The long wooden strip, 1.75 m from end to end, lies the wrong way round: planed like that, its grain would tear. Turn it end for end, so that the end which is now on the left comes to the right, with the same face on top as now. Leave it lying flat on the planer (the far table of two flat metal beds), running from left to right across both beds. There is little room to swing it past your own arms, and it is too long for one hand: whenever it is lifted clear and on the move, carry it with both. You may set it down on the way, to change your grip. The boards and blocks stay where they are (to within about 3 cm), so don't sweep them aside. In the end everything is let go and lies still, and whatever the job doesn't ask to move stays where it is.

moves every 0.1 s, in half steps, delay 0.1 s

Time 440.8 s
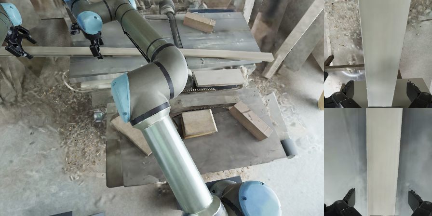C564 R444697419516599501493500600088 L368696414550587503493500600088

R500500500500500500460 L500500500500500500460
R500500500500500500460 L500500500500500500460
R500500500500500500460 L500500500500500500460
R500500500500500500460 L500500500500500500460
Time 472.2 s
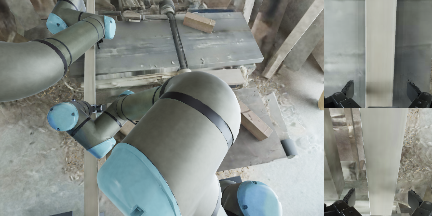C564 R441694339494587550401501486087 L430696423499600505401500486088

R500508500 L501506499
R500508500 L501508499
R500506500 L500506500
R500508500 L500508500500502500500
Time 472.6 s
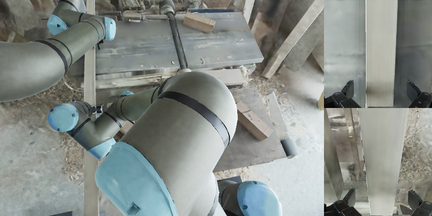C564 R441695340494587550401500487087 L430696423499600505401500486088

R500506500 L500504500
R500506500
hold
hold
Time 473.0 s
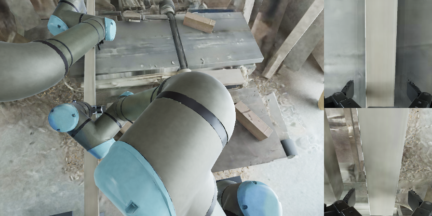C564 R441696339494587550401500487087 L430697423499600505401500487088

hold
hold
hold
R500500500500500500460 L499502499500500500460
R500500500500500500460 L499502499500500500460
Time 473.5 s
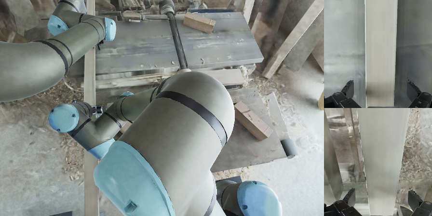C564 R441696340494587550401500487087 L430697423499600505401500487088

R500500500500500500460 L500500500500500500460
R500500500500500500460 L500498500500500500460
R500500500500500500460 L500498500500500500460
R501500499500500500460 L499500501500500500460
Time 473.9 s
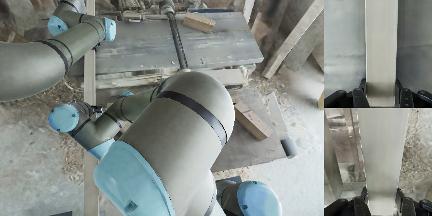C564 R441696340494587550401500487048 L430697423499600505401500487048

R501500499500500500460 L499500501500500500460
R500500500500500500460 L499500501500500500460
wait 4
R500488497 L499488499
R500476497 L497476497
R498464496 L496464496
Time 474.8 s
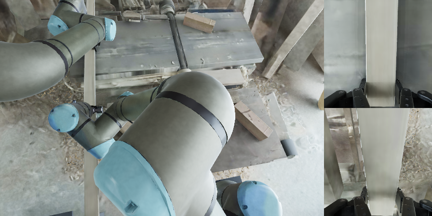C564 R441695339494587549401501487048 L430696422499600505401500487048

R500464497 L496458499
R500464497 L496460499
R500464497 L496460499
R500464497 L497458500503498500490
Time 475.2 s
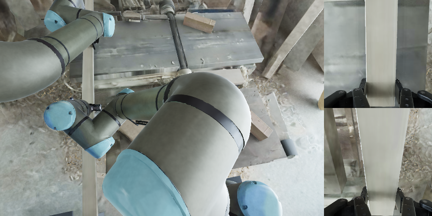C564 R441689338494587549401501487048 L430691421499600504401500487048

R500468500 L497460500
R500480500 L499474501
R500492500 L499486501
L499492501
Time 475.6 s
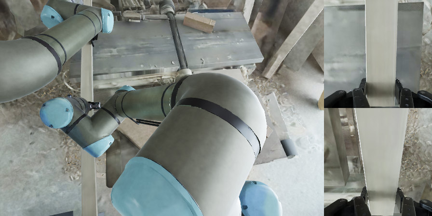C564 R441685338494587550401501487048 L429687421499600505401500487048

L499492501
L499492501
L499492501
L499494501
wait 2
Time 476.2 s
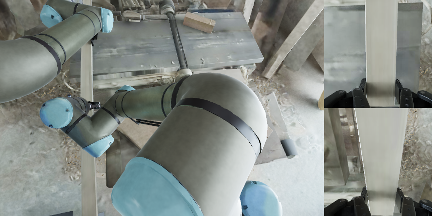C564 R441685338494587550401500487048 L429686421499600506401500486048

hold
R501488499500498500490 L499488499
R503478497500496500490 L496476496500498500490
R505468494500494500490 L494466495500496500490
R505468494 L494468495
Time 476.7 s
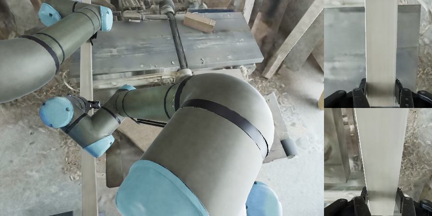C564 R442681338493586550401500485048 L428683421499600505401500485048

R507468496500494500490 L496466493500496500490
R504470496 L494466495500496500490
R511472497500492500490 L491468495500492500490
R515472498500492500490 L493472496500492500490
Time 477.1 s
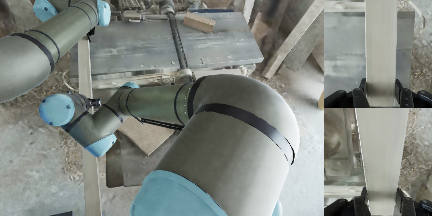C564 R443676337491586550402500483048 L427677419499600505402499482048

R520472502500490500490 L493472496501490499490
R517472502500490500490 L491470497503490500490
R520478505500488500490 L491474497500488500490
R524482506500488500490 L491480497500488500490
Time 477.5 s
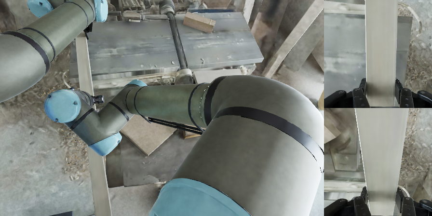C564 R446671337488586549403500476048 L426672418498600506403500476048

R527484509500486500490 L493484499500488500490
R527484509500486500490 L493486499500488500490
R527484512500486500490 L492484500500486500490
R526484510500488500490 L492484500500488500490
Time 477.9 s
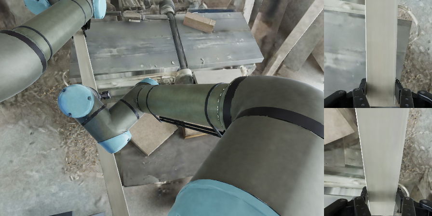C564 R451668339484586548405500468048 L424670418498600505405499468048

R526486513500488500490 L493486502501488499490
R526488516500488500490 L493486504501488501490
R527492517500486500490 L492488503500486500490
R527492517500486500490 L493490504500486500490
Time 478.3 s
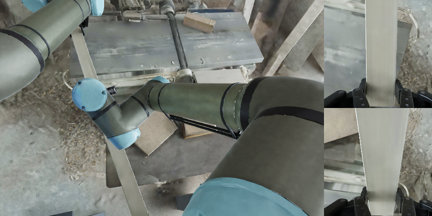C564 R456666341480586546408500461048 L422668418497600505408499461048

R527494517500486500490 L494490503500488500490
R526492519500488500490 L495492506500488500490
R525492518500488500490 L493492504501488501490
R519494512499492499490 L496494504501492499490
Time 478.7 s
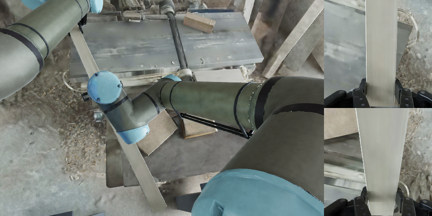C564 R461665345477586545411500454048 L421666419497600505411499454048

R517498514499492499490 L496498504500492500490
R519498518500492500490 L496496507500492500490
R525498523500488500490 L497496509500488500490
R525496523500488500490 L496500507500490500490
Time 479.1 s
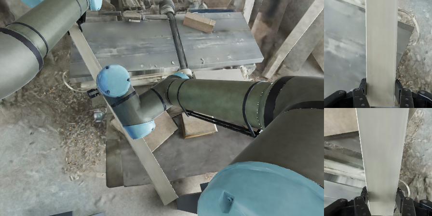C564 R464664348474586543414500449048 L421665419497600505414500449048

R525494523500488500490 L497498509500490500490
R523496522500490500490 L497498509500490500490
R523496522500490500490 L497498509500490500490
R523496522499490499490 L496500507500490500490
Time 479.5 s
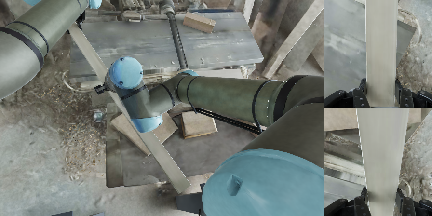C564 R468663352471586542417500444048 L420664420497600504418500443048

R525498523499490499490 L500500508500490500490
R525498523500490500490 L502500510500490500490
R523498525500492500490 L505498513501492501490
R525498523500492500490 L506500511501492501490
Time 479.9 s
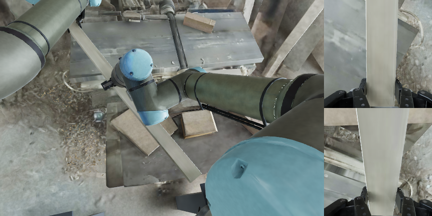C564 R472662356469586540421500439048 L421663422497600504421500438048

R523498522499492499490 L506500511501494501490
R525496523500492500490 L508500512500492500490
R525496523500492500490 L508500512500494500490
R523498525500494500490 L506500514500492500490
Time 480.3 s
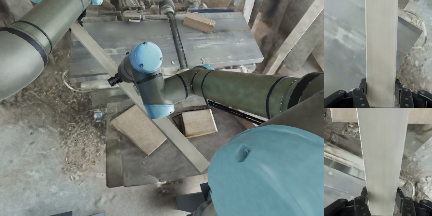C564 R476662360467586538424500435048 L422663423496600504424500435048

R525500520500494500490 L509500511500494500490
R528500520499494499490 L512500511500494500490
R530500520499494499490 L514502508500494500490
R529498519499494499490 L513502509500494500490
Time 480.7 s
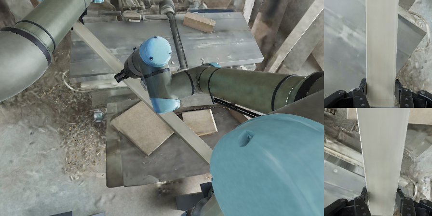C564 R481661364466587536427500432048 L424662425496600504427500432048

R528498520500494500490 L513502509499494501490
R528498520501494499490 L513500509499494501490
R529500519501494499490 L513502509500494500490
R529498519500494500490 L514502508500494500490
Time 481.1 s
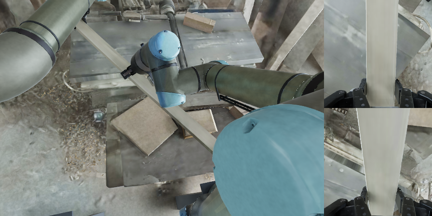C564 R485661367465587536429500429048 L426662426496600504429499429048

R529498519500494500490 L514502508
R530500517500494500490 L516500507501494501490
R530500517500494500490 L516500507501494501490
R532500519500494500490 L517502505501492501490
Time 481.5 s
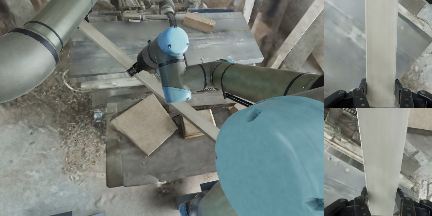C564 R491661370463586534432500427048 L429662427495600504432500427048

R530498517499494499490 L516500507
R530498517499494499490 L517502505500494500490
R530498517500494500490 L517502505
R530500517500494500490 L517502505500494500490
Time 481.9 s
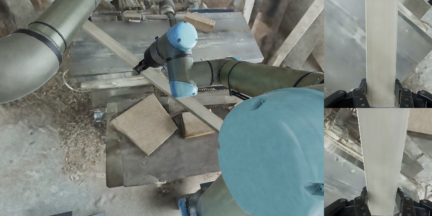C564 R496660373462587532435499424048 L432661428495600504435500424048

R530500517501494499490 L517502505500494500490
R530498517501494499490 L517502505500492500490
R530498517500494500490 L517502502500494500490
R530498517500494500490 L517502502500494500490
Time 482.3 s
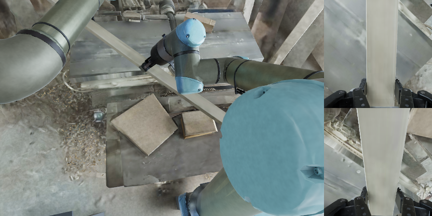C564 R501660376461586531437500422048 L435661428495600504438500422048

R530500517500494500490 L517504502499494501490
R530500517500494500490 L519504504499494501490
R532498519500494500490 L519504504499494501490
R530498517500494500490 L517504502500494500490
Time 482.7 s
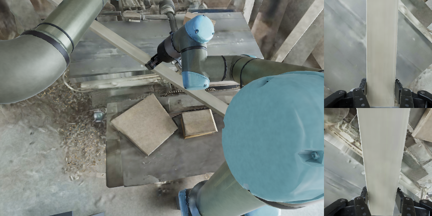C564 R506660379459586530440499420048 L438661428495600503441499420048

R530500517501494499490 L517502502500494500490
R530500517500492500490 L518504501500494500490
R532502519500492500490 L520504502500494500490
R532502519499494499490 L520504502500494500490
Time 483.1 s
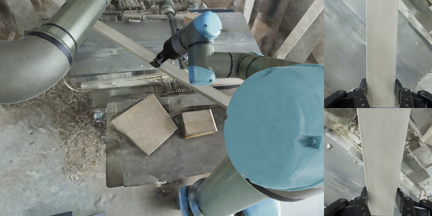C564 R511659382458586528444500417048 L442660428495600503444500417048

R530502517499494499490 L520504502500494500490
R530502517499494499490 L518504501500492500490
R533504517500494500490 L518504501500492500490
R530502517500494500490 L517504502500494500490
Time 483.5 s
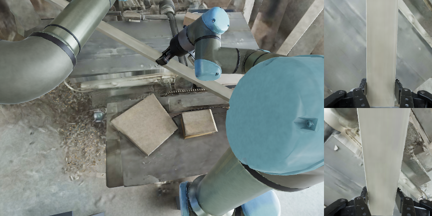C564 R516660385457587526447500415048 L445660429495600503448500415048

R530502517500494500490 L520504502499494501490
R530502517500494500490 L518506501499494501490
R532504519500494500490 L518506501499494501490
R532504519500492500490 L518506501500494500490
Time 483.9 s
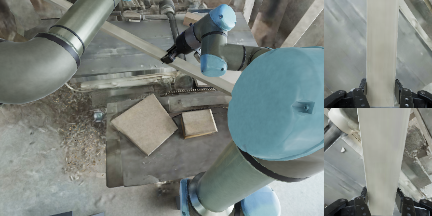C564 R521660387456586525450500413048 L448660429495600502451499413048

R532504519500492500490 L518506501500494500490
R532504519501492499490 L520506499500494500490
R530504517501494499490 L521506501500494500490
R532504519500494500490 L520506502500494500490
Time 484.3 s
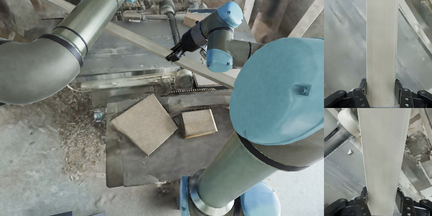C564 R526660390455586523455500411048 L452661429495600502454500411048

R532502519500494500490 L521506501500492500490
R530504520499494499490 L520506499500492500490
R532504519499494499490 L520506499500492500490
R532504519500492500490 L521506501500494500490
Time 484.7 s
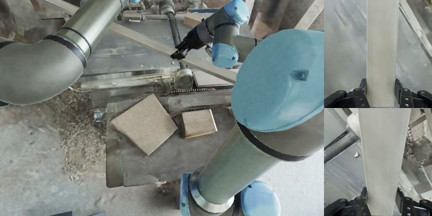C564 R531660394455587521458500409048 L455661428495600502459500409048

R532504519500492500490 L523506499499494501490
R530504520500492500490 L521506501499494501490
R530504520500494500490 L520508499499494501490
R532504519500494500490 L523508499500494500490
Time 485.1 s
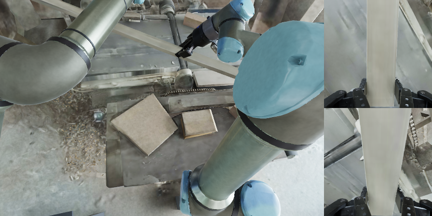C564 R537661397453586519462500407048 L459661428494600502462499407048

R530504517500494500490 L521508498500494500490
R530506520500494500490 L521510498500492500490
R530508520500492500490 L521510498500492500490
R530508520501492499490 L523510499500492500490
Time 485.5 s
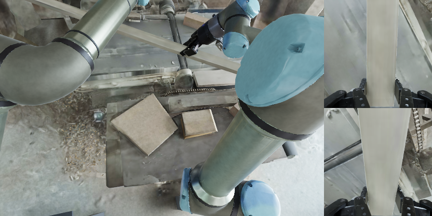C564 R541661400452586517466500406048 L462662428494600502466500406048

R532506519501492499490 L523510499500494500490
R530506517500494500490 L523510499500494500490
R530506520500494500490 L523510499500494500490
R529506519500494500490 L523510499500494500490
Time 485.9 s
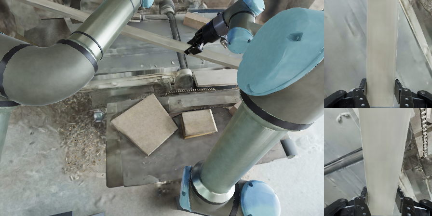C564 R546662403452586515470500405048 L466663428494600502470500405048

R529510519500492500490 L523512499500494500490
R529512519500492500490 L521514498499494501490
R528514520500492500490 L523516499499492501490
R529512519500494500490 L523516499500492500490
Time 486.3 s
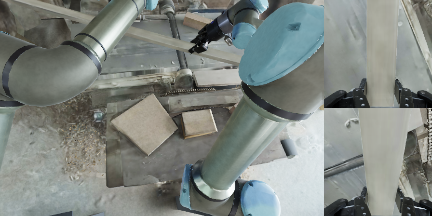C564 R551664406451586513474500403048 L470664427494600501474500403048

R529512519500492500490 L524516498500492500490
R529512519499492499490 L524516498500494500490
R528514520500492500490 L524514498500494500490
R526514519500494500490 L523516496500494500490
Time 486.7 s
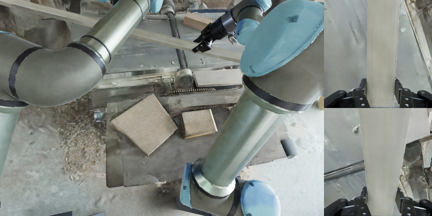C564 R556665409451587510479500402048 L474666427494600501479500402048

R527516517500494500490 L524518498500494500490
R526516519500494500490 L523520496499494501490
R526518519500492500490 L523522496499494501490
R526518519500492500490 L523520496500494500490
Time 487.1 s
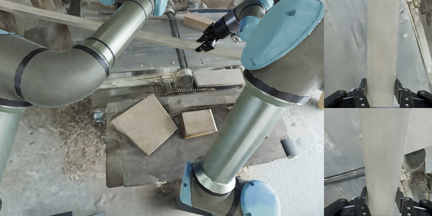C564 R560668412450586508483500402048 L477669427494600501483500401048

R526516519501492499490 L523522496500494500490
R527518517501494499490 L524524498500494500490
R526518519500494500490 L524522498500492500490
R526518519500494500490 L524520498499492499490
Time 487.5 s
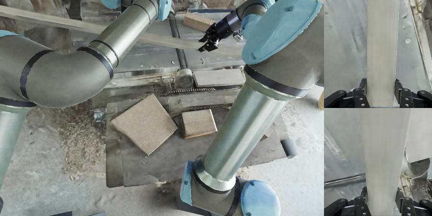C564 R564671415450586507487500401048 L481672426494600501487500401048

R526518519500494500490 L524520498499492499490
R525520518500492500490 L523522496
R525518520500492500490 L523522496500494500490
R525518520500492500490 L524522498500494500490
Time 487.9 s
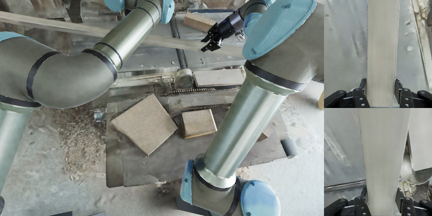C564 R568674419450586504491500400048 L485674426494600500491500400048

R525520518500494500490 L524524498500492500490
R525520518500494500490 L524522498499494501490
R525518518500494500490 L524520498499494501490
R526518519500494500490 L524520498500494500490
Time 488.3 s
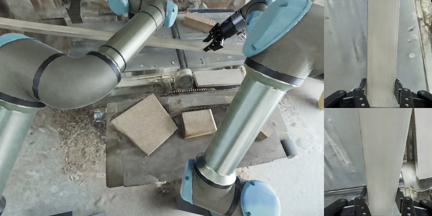C564 R572677422450586502495500400048 L488677426494600500495500400048

R525518520500492500490 L524522498500494500490
R525518520500492500490 L525520499500494500490
R525516520500492500490 L525520499500494500490
R526518519500492500490 L527520498500494500490
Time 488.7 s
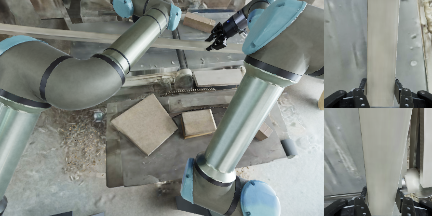C564 R576679425450586500499500400048 L492680425494600500499500400048

R525518520500492500490 L527520498500492500490
R526518519500494500490 L527520498499492501490
R525516520500494500490 L525518499499492501490
R523516519500494500490 L525518499
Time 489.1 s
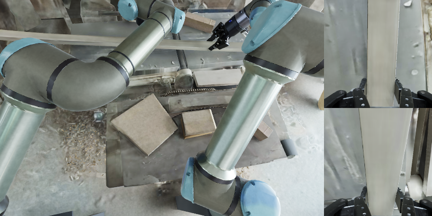C564 R581682428450586498503500400048 L497682425493600500504500400048

R523518519500492500490 L524520498500494500490
R523520519500492500490 L524522498499494499490
R523520519500492500490 L525522499500494500490
R523522519499494499490 L525524499500494500490
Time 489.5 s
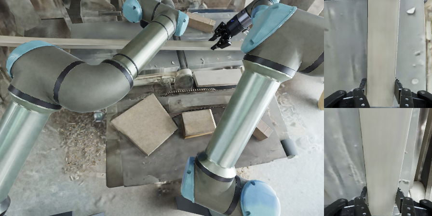C564 R584684432450586496508500400048 L501685425494600499508500400048

R522520518500494500490 L524522498500494500490
R520518516 L523520499
R517516514500494500490 L521518501499496499490
R515516514 L518516498500496500490
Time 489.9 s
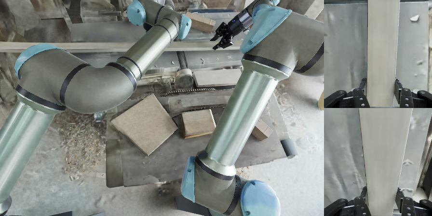C564 R587687435450586494511500401048 L504688425494600499511500401048

R515514514500494500490 L518516498500494500490
R512514511 L515514498
R510510507 L511508500
R507512504 L508512500
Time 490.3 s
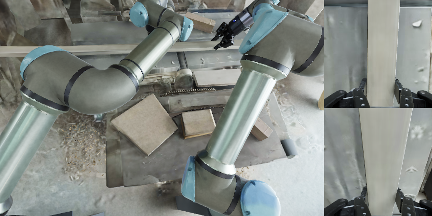C564 R590689437450586493513500401048 L506690425494600499514500401048

R507512504500498500490 L507514498
R507516507 L510518498499498501490
R506514505 L508516497
R506514503 L507518498
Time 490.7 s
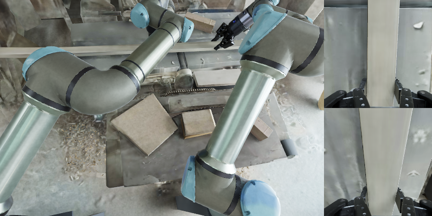C564 R590691438450586493514500401048 L507691425493600499515500401048

R504512504500498500490 L507514498
R504512504 L507514498
R504510504 L507512498
R503508503 L507512498
